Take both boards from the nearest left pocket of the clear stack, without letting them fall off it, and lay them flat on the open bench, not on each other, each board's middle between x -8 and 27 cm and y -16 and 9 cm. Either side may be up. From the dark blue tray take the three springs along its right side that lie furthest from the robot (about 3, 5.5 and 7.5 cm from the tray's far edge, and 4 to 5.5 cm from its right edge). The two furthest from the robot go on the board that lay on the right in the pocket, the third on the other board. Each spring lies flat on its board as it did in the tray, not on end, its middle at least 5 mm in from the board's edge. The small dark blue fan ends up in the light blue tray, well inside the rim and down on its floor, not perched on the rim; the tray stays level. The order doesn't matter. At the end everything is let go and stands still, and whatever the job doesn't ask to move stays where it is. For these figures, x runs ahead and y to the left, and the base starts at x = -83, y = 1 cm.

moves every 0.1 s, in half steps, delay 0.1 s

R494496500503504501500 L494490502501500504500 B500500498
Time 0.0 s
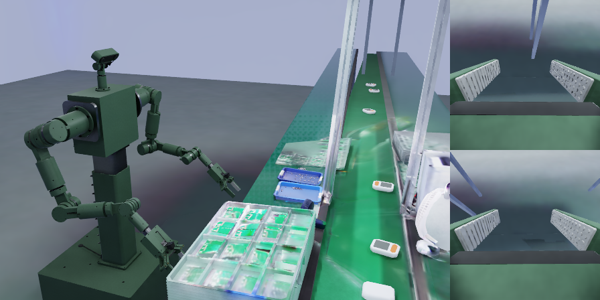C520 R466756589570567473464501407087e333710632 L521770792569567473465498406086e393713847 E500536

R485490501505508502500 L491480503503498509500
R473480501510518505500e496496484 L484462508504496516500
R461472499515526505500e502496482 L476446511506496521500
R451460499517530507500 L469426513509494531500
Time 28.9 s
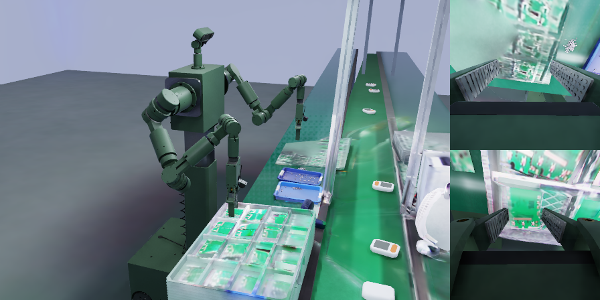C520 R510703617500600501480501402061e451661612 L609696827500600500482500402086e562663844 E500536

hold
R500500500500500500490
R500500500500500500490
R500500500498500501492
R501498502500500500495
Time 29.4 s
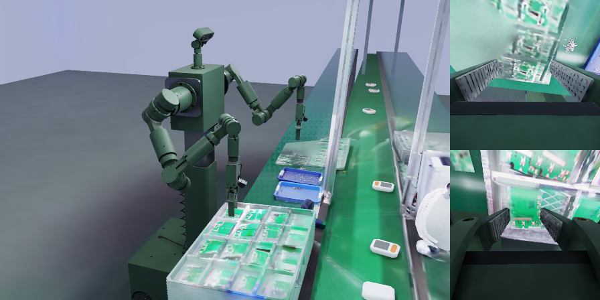C520 R510703617500600500480500402056e452661612 L609696827500600500482500402086e562663844 E500536

R500496500500500500495
R500498500500500500495
R500498500502500510505
R500494500505500519500
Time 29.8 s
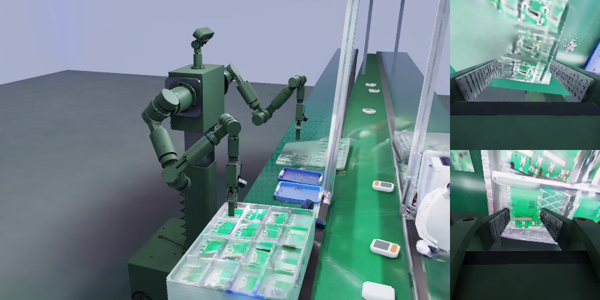C520 R509703617497600501480500402056e454660613 L609696826500600500482500402086e562663843 E500536

R503492501506500521500
R503492501504500522500
R502492499504500522500e541466496
R502494499504500522500e538464494
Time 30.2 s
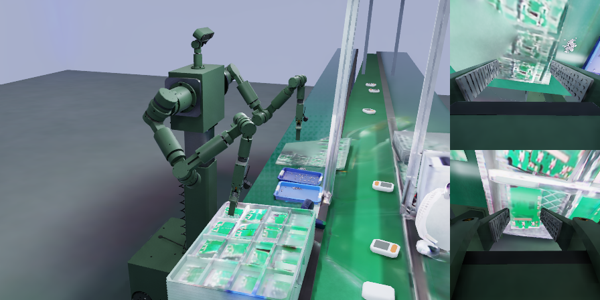C520 R509701617480598505480501402056e463656613 L609696826500600500482500402086e562663843 E500536

R502500499502500510500
R503504501
R496498501499500496500
R492490503498500494500
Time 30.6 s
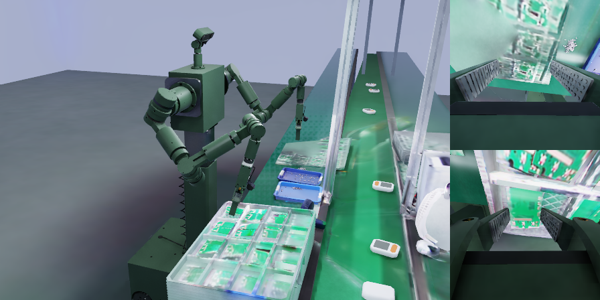C520 R510701618476597505480500402056e466653612 L609696827500600500482500402086e562663843 E500536

R491480503497500492500
R491472503498500488500
R494474502498500490500e479490484
R496478499497500492500e486486484
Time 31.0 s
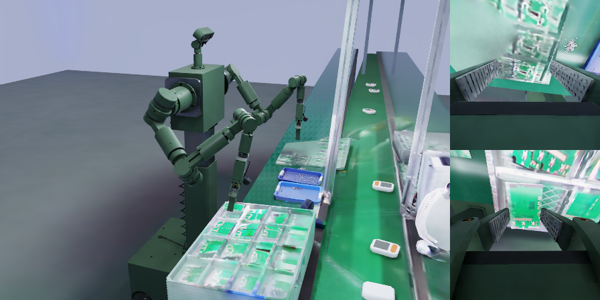C520 R508696618483598503480500402056e463653611 L609696827500600500482500402086e562663843 E500536

R497486499
hold
hold
hold
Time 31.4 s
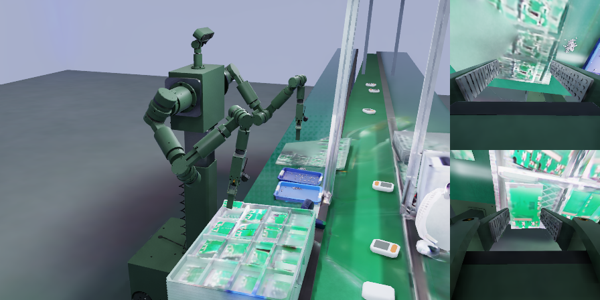C520 R507695619485599502480499402056e463653610 L609696827500600500482500402086e562663843 E500536

R505500507
R508500516
R513500529
R516500539500502500500
R521498552502504499500
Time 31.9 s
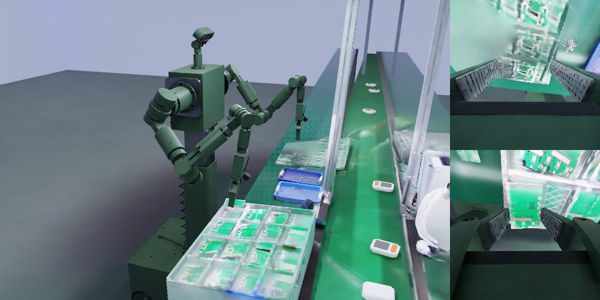C520 R510695626485599503479500402056e467654613 L609696826500600500482500402086e562663843 E500536

R526498561
R528500564500502500500
R528500564500504500500
R528500564500504500500
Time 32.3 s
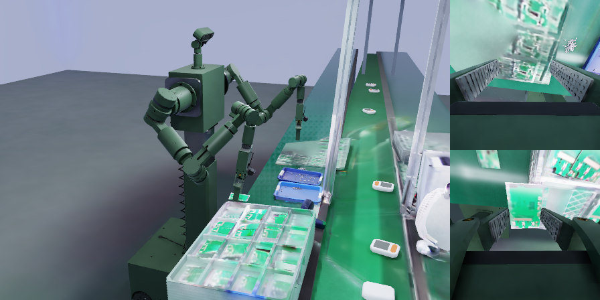C520 R516695638485599504476500403056e474655619 L609696826500600500482500402086e562663843 E500536

R528498564500504500500
R527502563500504500500
R527506563500504500500
R521518552
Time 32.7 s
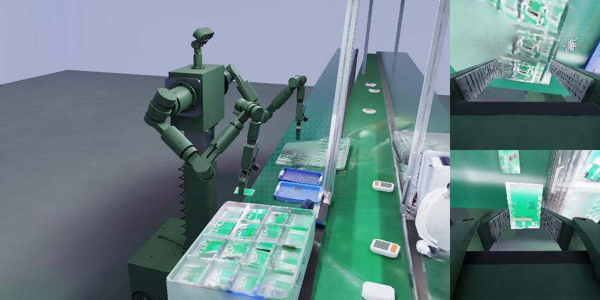C520 R521696651485599504472500404056e480656626 L609696826500600500482500402086e562663843 E500536

R517530541500502500500
R510546528
R507556519
R501564508
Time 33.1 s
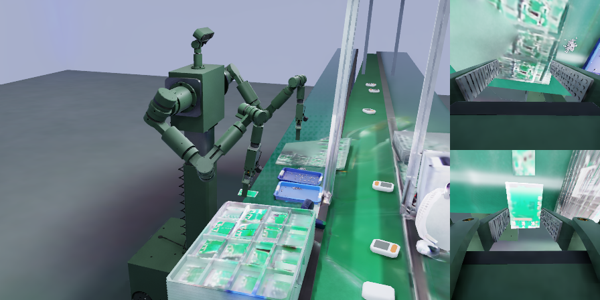C520 R525707658486599504472500404056e480660630 L609696827500600500482500402086e562663844 E500536

R498568501
R497566499
R496562499e476526509
R496550499e480522509
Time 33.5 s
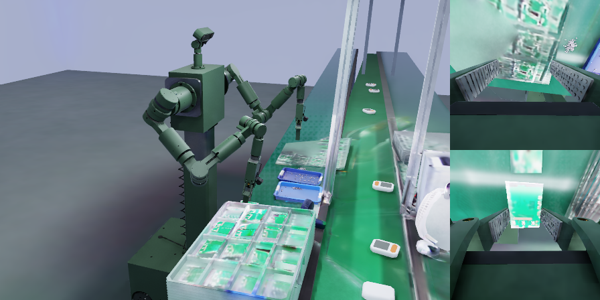C520 R525721658485599504472500404056e475665631 L609696827500600500482500402086e562663844 E500536

R498540501
R498532501
R498524501
R500512500500500500514
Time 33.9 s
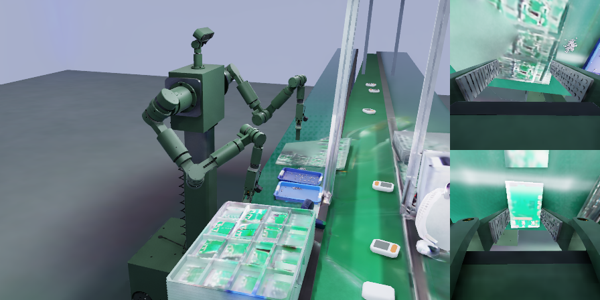C520 R525727659485599504472500404056e473667632 L609696827500600500482500402086e562663844 E500536

R499502498500500500507
R499498498500500500505
R500498500
hold
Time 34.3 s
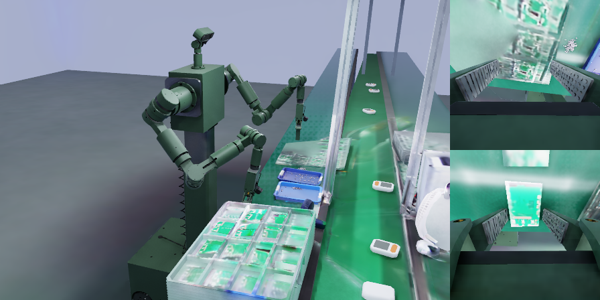C520 R525727658485599504472500404064e472667632 L609696827500600500482500402086e562663844 E500536

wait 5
R500488500
R500478500
R500458500
R500442500
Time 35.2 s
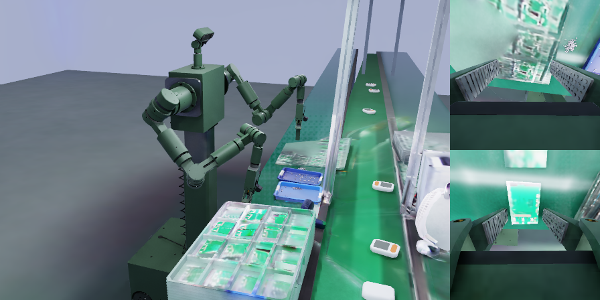C520 R524720658485599504472500404064e475665631 L609696827500600500482500402086e562663844 E500536

R503424501
R503408501
R504400501
R504400501
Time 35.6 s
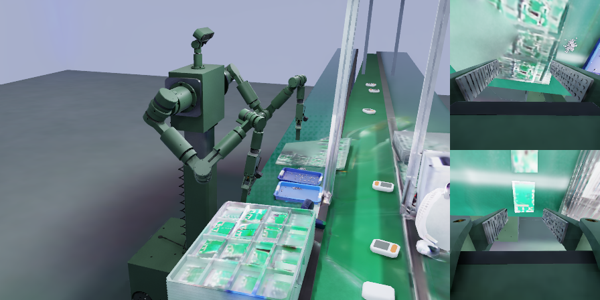C520 R524703658485599504471500404064e482660632 L609696827500600500482500402086e562663844 E500536

R504408501
R504420501
R503444501
R503460501
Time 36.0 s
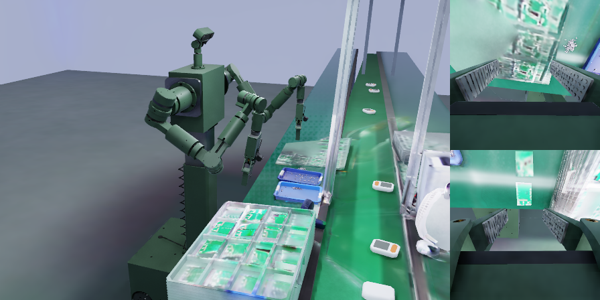C520 R524686658485599504472500404064e490653633 L609696827500600500482500402086e562663844 E500536

R503478501
R503494501
hold
hold
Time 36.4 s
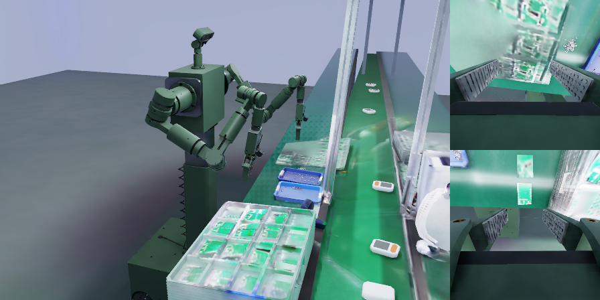C520 R525684658485599504472500404064e491651633 L609696827500600500482500402086e562663843 E500536

B502496500
B503491500
B505486500
B506483500
B507482500
B507482500
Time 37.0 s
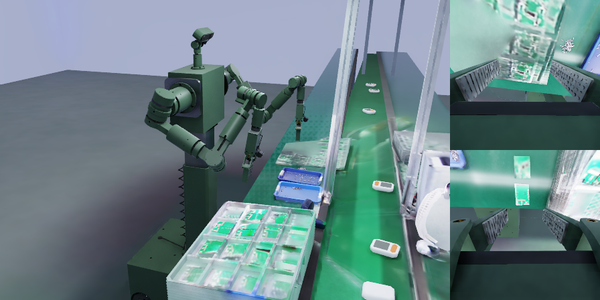C520 R524684655485599504472500404064e491651630 L608696823500600500482500402086e561663840 E500536

B507482500
B507482500
B506482500
B506482500
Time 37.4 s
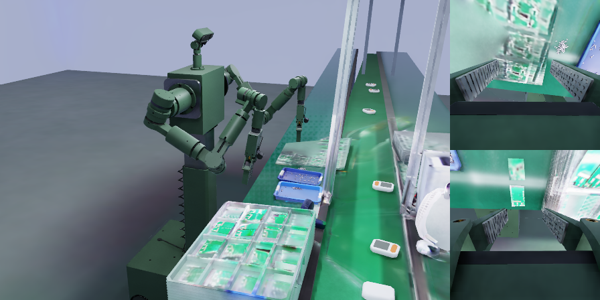C520 R524684650485599504472500404064e491651625 L608696818500600500482500402086e561663835 E500536

B506482500
B507482500
B507481500
B507481500
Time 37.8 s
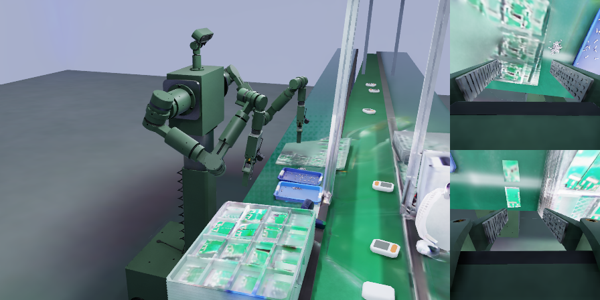C520 R524684644485599504472500404064e491651619 L608696812500600500482500402086e561663829 E500536

B507481500
B507482500
B507482500
B507482500
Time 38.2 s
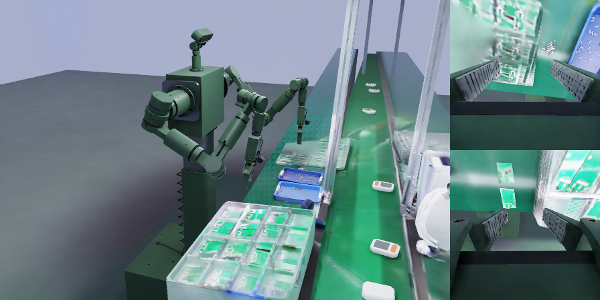C520 R524684639485599504472500404064e491651614 L608696807500600500482500402086e561663824 E500536

B507482500
B507481500
B507481500
B507482500
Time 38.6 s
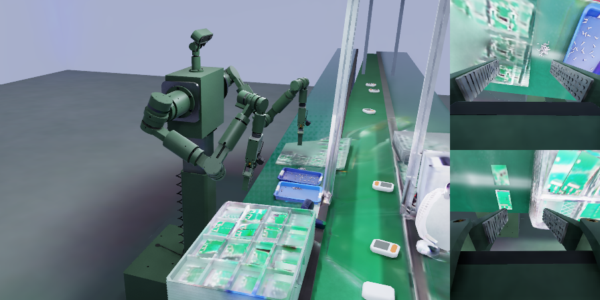C520 R524684634485599504472500404064e491651609 L608696802500600500482500402086e561663819 E500536

B507482500
B506482500
B506482500
B506482501
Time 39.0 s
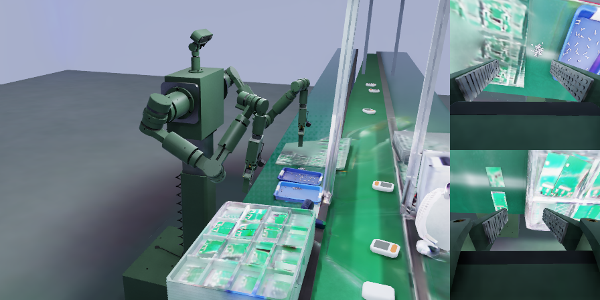C520 R524684629485599504472500404064e491651604 L608696798500600500482500402086e561663815 E500536

B507482500
B507482500
B507481500
B507481500
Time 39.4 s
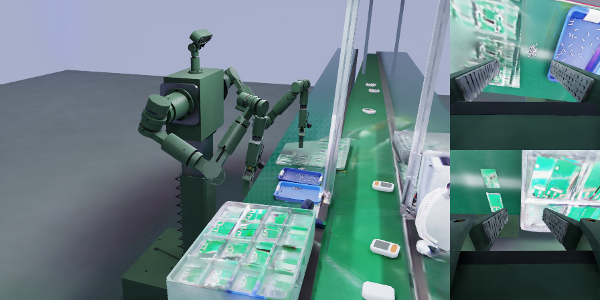C520 R524684624485599504472500404064e490651599 L607696793500600500482500402086e560663810 E500536

B507481500
B507482500
B507482500
B507482500
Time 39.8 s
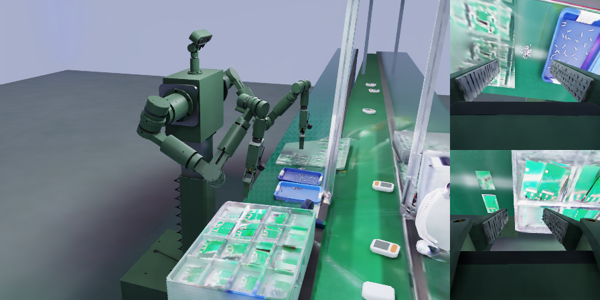C520 R523684619485599504472500404064e490651594 L607696788500600500482500402086e560663804 E500536

B507482500
B507481500
B507482500
B506482500
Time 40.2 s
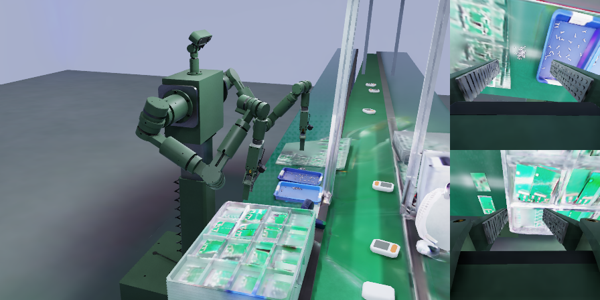C520 R523684614485599504472500404064e490651589 L607696783500600500482500402086e560663799 E500536

B506482500
B506482500
B507481500
B507481500
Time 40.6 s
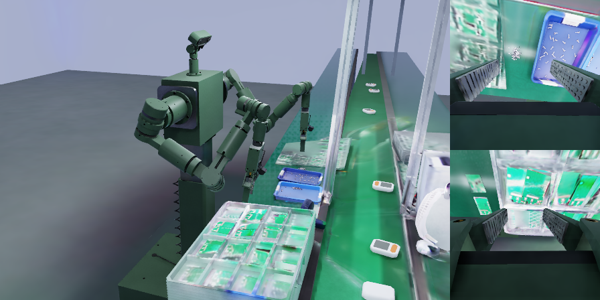C520 R523684609485599504472500404064e490651584 L607696778500600500482500402086e560663794 E500536

B507481500
B507482500
B507482500
B507482500
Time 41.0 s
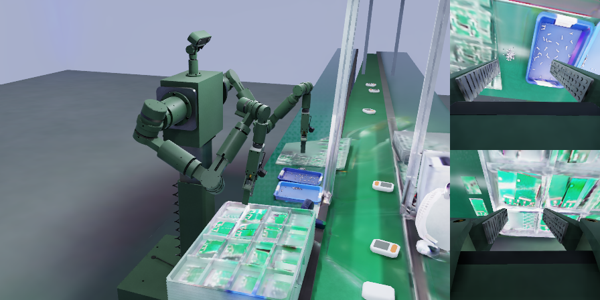C520 R523684604485599504472500404064e490651579 L607696772500600500482500402086e560663789 E500536

B507482500
B507482500
B507482500
B507482500
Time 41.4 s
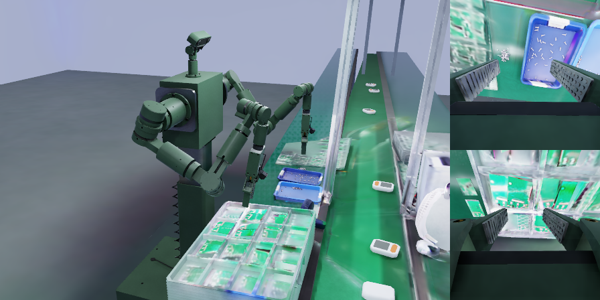C520 R523684599485599504472500404064e490651574 L607696767500600500482500402086e560663784 E500536

B507481500
B506481500
B506481500
B506482500
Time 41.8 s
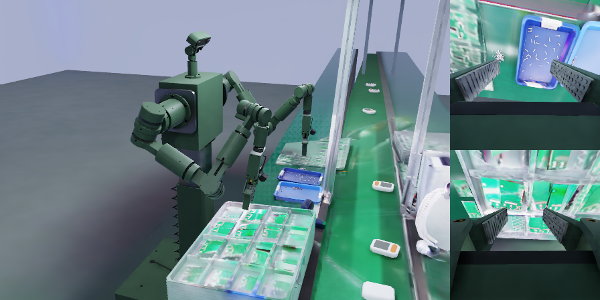C520 R522684594485599504472500404064e489651569 L606696762500600500482500402086e559663779 E500536

B507482500
B507482500
B507482500
B507481500
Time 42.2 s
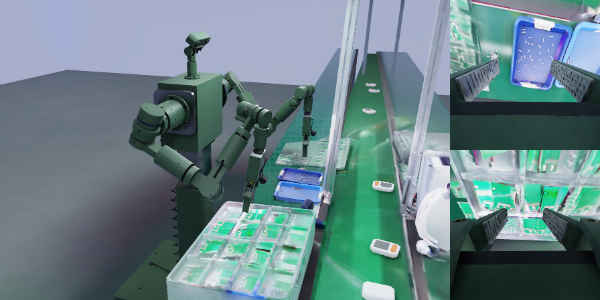C520 R522684588485599504472500404064e489651563 L606696757500600500482500402086e559663774 E500536

B507481500
B507482500
B507482500
B507482500
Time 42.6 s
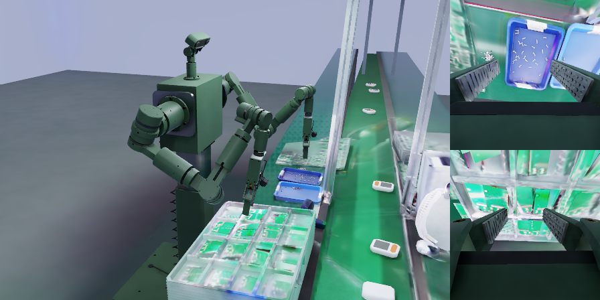C520 R522684584485599504472500404064e489651559 L606696752500600500482500402086e559663769 E500536

B507482500
B507482500
B507482500
B506482500
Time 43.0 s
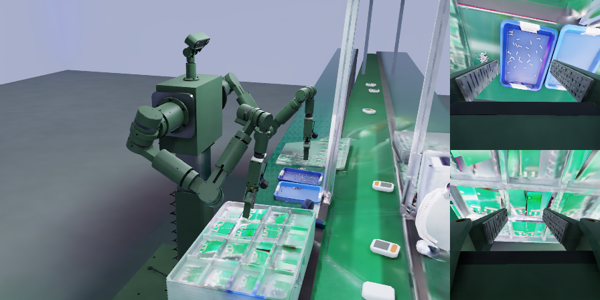C520 R522684579485599504472500404064e489651554 L606696747500600500482500402086e559663764 E500536

B505486500
B503491500
B502495500
hold
